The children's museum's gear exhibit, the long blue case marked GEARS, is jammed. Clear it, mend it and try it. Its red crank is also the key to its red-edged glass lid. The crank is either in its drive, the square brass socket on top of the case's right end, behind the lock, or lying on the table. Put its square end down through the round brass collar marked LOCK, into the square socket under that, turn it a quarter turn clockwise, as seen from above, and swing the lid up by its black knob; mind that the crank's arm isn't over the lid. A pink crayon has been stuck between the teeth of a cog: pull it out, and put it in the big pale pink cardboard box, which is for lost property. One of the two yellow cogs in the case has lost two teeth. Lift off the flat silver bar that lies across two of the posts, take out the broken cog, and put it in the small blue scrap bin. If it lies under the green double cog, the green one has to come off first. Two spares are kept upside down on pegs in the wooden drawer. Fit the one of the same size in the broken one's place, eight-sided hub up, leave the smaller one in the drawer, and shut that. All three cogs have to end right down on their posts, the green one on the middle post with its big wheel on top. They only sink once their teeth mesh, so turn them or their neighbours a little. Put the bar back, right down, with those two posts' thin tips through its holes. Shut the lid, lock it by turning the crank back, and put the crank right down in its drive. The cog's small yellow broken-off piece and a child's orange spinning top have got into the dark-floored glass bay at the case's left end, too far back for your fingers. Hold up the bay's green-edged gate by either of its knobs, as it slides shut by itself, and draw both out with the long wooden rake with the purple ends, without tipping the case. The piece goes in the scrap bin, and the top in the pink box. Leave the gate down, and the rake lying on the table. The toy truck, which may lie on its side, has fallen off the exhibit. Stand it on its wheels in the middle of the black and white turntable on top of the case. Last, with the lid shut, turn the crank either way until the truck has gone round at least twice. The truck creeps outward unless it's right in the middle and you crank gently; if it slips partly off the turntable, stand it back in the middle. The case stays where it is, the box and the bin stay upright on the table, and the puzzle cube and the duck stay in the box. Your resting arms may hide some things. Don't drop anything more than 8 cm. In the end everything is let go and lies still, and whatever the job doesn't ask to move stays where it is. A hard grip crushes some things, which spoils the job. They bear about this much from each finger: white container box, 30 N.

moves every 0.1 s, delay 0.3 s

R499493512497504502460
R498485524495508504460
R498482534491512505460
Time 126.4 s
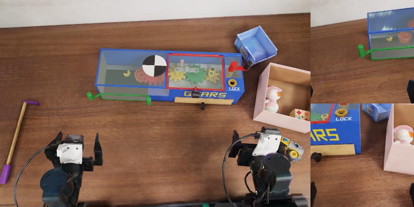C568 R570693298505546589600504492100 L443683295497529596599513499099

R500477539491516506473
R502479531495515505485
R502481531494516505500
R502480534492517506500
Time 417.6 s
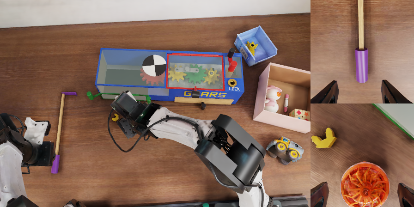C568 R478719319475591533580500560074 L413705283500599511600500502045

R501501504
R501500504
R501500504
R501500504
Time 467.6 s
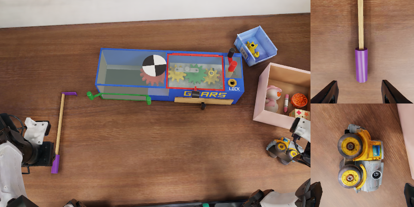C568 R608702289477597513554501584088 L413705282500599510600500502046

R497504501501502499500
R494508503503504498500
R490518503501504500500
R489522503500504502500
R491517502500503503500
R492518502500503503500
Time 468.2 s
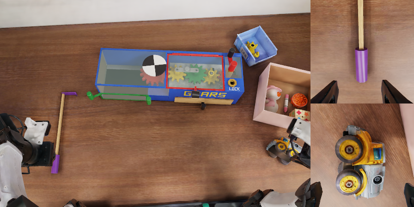C568 R607707290478597513555501584088 L413705282500599510600500502046

R493517504
R493516504
R494509502
R495507502500501502500
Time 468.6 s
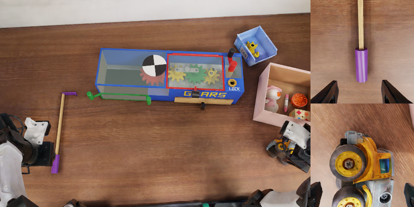C568 R605713290478597513556501583088 L413705282500599510600500502046

R496507503
R496509503501500501500
R496508502
R496507502501500501500
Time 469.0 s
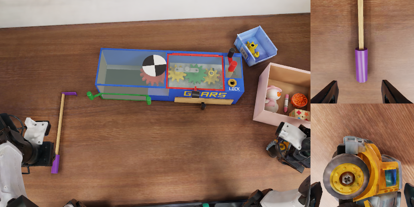C568 R604717290478597513556502583088 L413705282500599510600500502046

R497507502
R497506502
R497504501
R498501501
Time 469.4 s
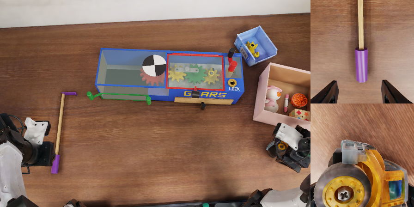C568 R603720291478597513555501584088 L413705282500599510600500502046

R499500502
R499499502
R499499502
R499499502
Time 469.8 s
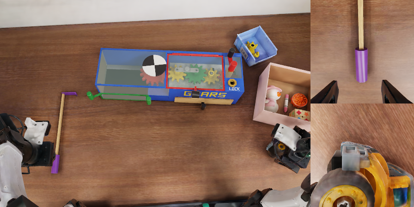C568 R603721291478597513555502584088 L413705282500599510600500502046

R499499502
R499499502
hold
hold
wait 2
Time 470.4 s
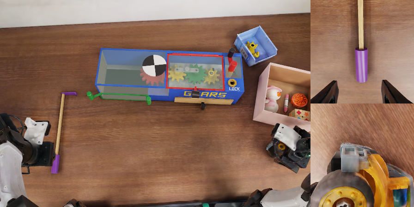C568 R603721291477597513555502583088 L413705282500599510600500502046

R501499500500499499465
R501499500500499499465
R501500500500499499485
R501500500499499499488
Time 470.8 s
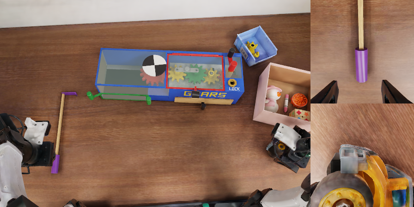C568 R603721291477596514555502583078 L413705282500599510600500502046

R501500499499499500488
R501500499499499499488
R502500500
R502500500
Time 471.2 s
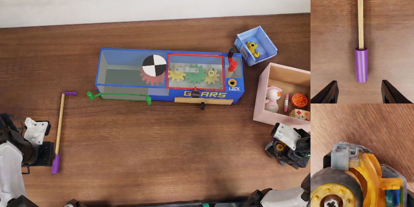C568 R602721291477596514555501584066 L413705282500599510600500502046

hold
hold
hold
hold
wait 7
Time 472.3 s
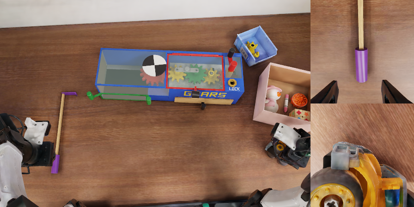C568 R603721291478597513555501584066 L413705282500599510600500502046

R496492500501500500490
R491484500
R486479502502499500490
R484477506504498499490
R476483509504491499490
R468488510503484500490
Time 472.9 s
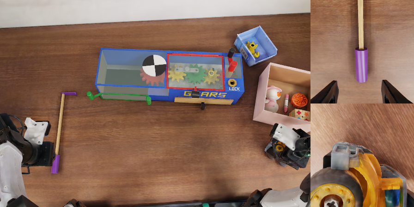C568 R601719291478597511553503585066 L413705282500599510600500502046

R462493509502479501490
R460495506501478501490
R459496504501477501490
R458496502500477501490
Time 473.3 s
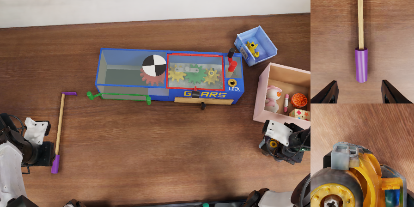C568 R592715295478597509538500592066 L413705282500599510600500502046

R457496500500477502490
R457497498500478502490
R457497497501478502490
R456497495500478502490
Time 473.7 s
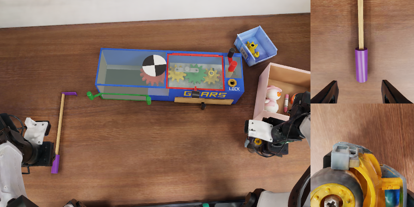C568 R581714297477597504515500599066 L413705282500599510600500502046

R456497498500478502490
R456497503501479502490
R471497504501487502490
R471498503502487502490
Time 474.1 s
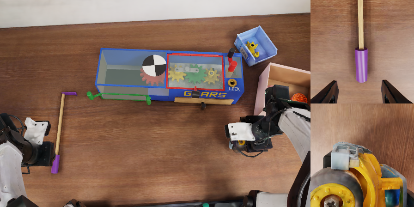C568 R565714298477597496484500599066 L413705282500599510600500502046

R466498501503484502490
R461502490500480502490
R464506481497481502490
R474507481497486502490
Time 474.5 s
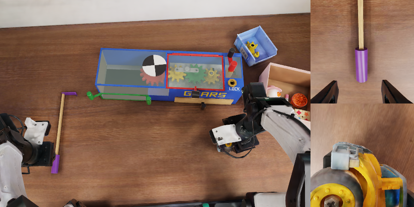C568 R554714297479597493465499594066 L413705282500599510600500502046

R476506481497486502490
R476505481497486502490
R476505482497486502490
R485504487498491502490
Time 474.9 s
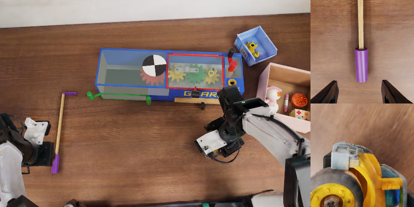C568 R545715294480597489448500586066 L413705282500599510600500502046

R489505488498495501490
R490507488497497501490
R490508486496497501490
R493509486496499501490
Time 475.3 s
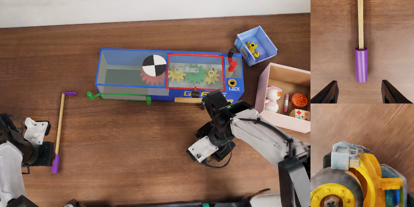C568 R538716291482597486436500577066 L413705282500599510600500502046

R496506488496500501490
R497507489496501501490
R497509490496502502490
R497511489496502502490
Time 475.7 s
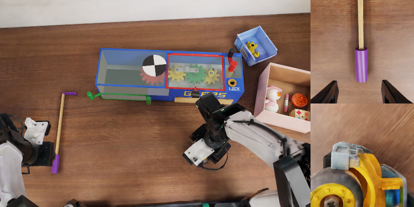C568 R535717289483597485433500574066 L413705282500599510600500502046

R497510488496502502490
R497507489496502502490
R498504490496502502490
R498503490496502502490
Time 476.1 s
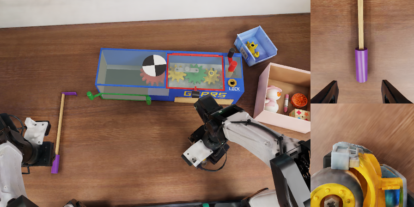C568 R535720289483597485432500574066 L413705282500599510600500502046

R498503490496502502490
R498503490496502502490
R498503491496502502490
R498502492496502502490
R498501495498501502490
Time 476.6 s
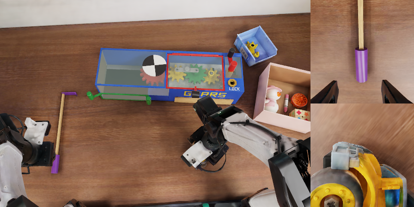C568 R535720288483597485433500574066 L413705282500599510600500502046

R498500497
hold
hold
hold
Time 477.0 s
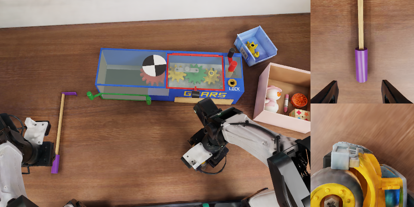C568 R534721286482597482434502575066 L413705282500599510600500502046

hold
R500499501500500500525
R500499501500500500525
R500499502500500500516
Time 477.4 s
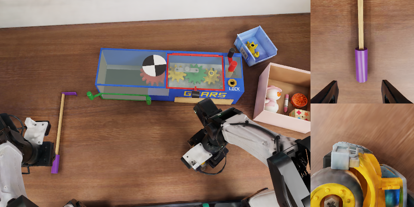C568 R534721286481596481434502575066 L413705282500599510600500502046

R500499502
R500499502
R500499502
R500499502
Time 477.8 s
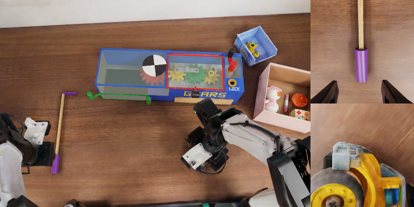C568 R534721286481596481434501575090 L413705282500599510600500502046

R500499502
R500499502
R500499502
R500499502
R500499502
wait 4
R503482509503500500500
R507464518507499501500
R509453521508499501500
R512450519508499501500
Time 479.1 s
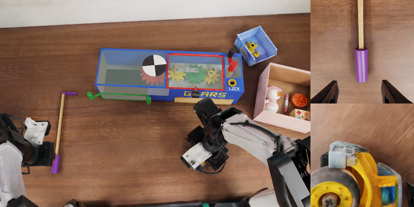C568 R534720286482596480434503575090 L413705282500599510600500502046

R511462512505504498500
R509471510504509497500
R502487508501514494510
R497499508499519492510
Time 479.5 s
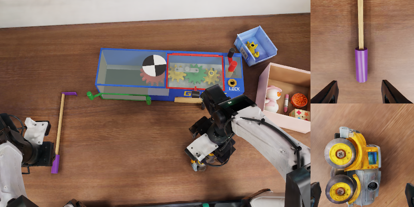C568 R536704291480597485435499576090 L413705282500599510600500502046

R497504505498523490500
R498505502497525489500
R500503502497527489500
R501502501497527488500
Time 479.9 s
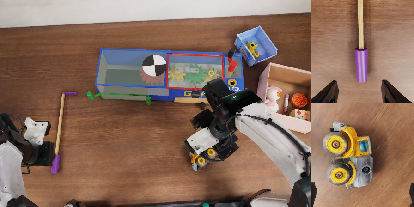C568 R536701293482598487444501583099 L413705282500599510600500502046

R501502501497527488500
R501502502498527488500
R500502504499528488500
R500502503499528488500
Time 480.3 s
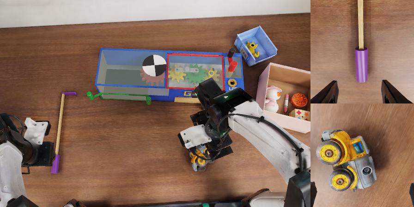C568 R535702293490599487469509594099 L413705282500599510600500502046

R500502503499528489500
R500502503499528489500
R500502504499527489500
R500502504499527488500
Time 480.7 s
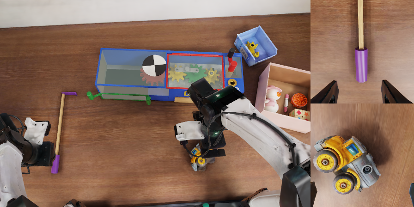C568 R534702294496599487495513599099 L413705282500599510600500502046

R500502504500527488500
R499502503500527488500
R499502503500527489500
R499502504500527489500
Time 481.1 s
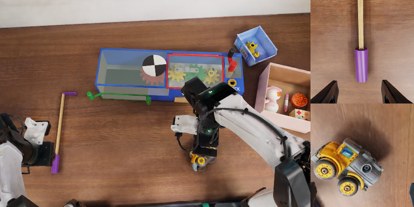C568 R534702295502599485522514597099 L413705282500599510600500502046

R499502504500527489500
R499502503500526488500
R499502503500526488500
R499502503500526488500
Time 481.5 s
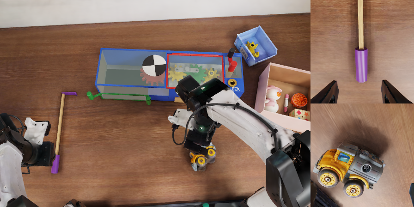C568 R533702296507598482547513587099 L413705282500599510600500502046

R498502503500526489500
R498502503500526489500
R498505501500524490500
R499508499499521490500
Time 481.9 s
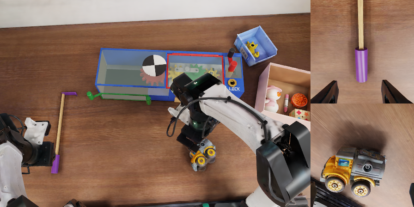C568 R532702297512597477569509572099 L413705282500599510600500502046

R500509496498519491500
R500507497499513493500
R500504498500508496500
R499502498500504497500
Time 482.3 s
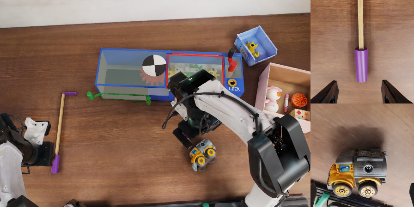C568 R532704297514595473582504557099 L413705282500599510600500502046

R499502498500502498500
R499502498
R500502498
R500502498
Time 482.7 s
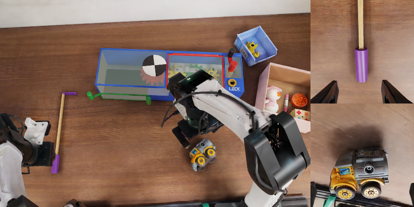C568 R532704297515595472587501549099 L413705282500599510600500502046

R501502499
R501502499
hold
hold
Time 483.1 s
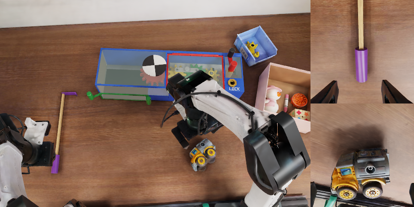C568 R532705296516595472587500549099 L413705282500599510600500502046

hold
R503507494501501501500
R504513489503501502500
R506517486502502502500
R505514488503502503500
R502506494503501503500
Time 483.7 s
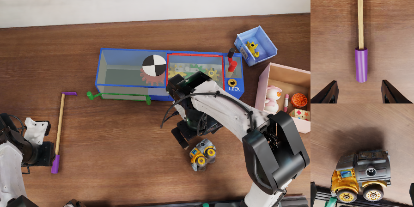C568 R532708295516595472587500549099 L413705282500599510600500502046

R502505494501501502500
R501506496
R501508495500501501500
R501507495
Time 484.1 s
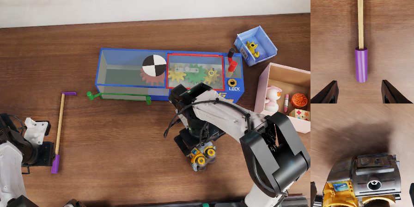C568 R534713292516595472588500548099 L413705282500599510600500502046

R501507495
R501508495498500500500
R501508496499500500500
R500510498
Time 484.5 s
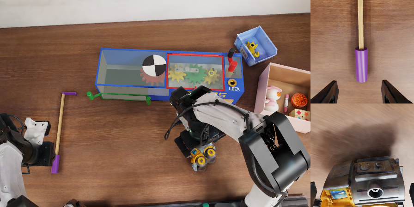C568 R534716291515595473588500548099 L413705282500599510600500502046

R500509499
R501506498
R501504497
R501502498
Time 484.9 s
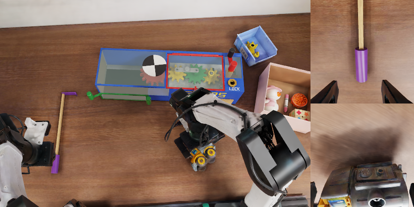C568 R534718291515595473588500548099 L413705282500599510600500502046

R501502498
R501502498
R501502498
R501502498
R500501498
hold
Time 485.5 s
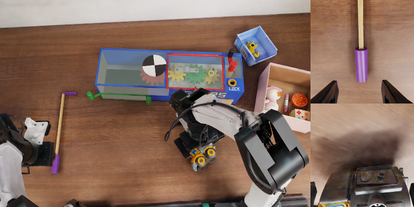C568 R534719291516595472588500548099 L413705282500599510600500502046

hold
hold
hold
R500500500501500501480
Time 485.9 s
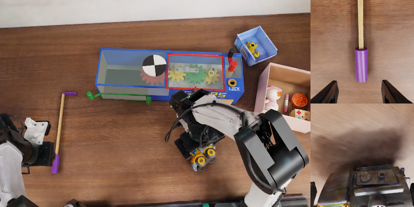C568 R535719291516595472588500548099 L413705282500599510600500502046

R500500500501500501480
R500499500500500500490
R500499500500500500492
R500499500501500500492
R500499500500500500492
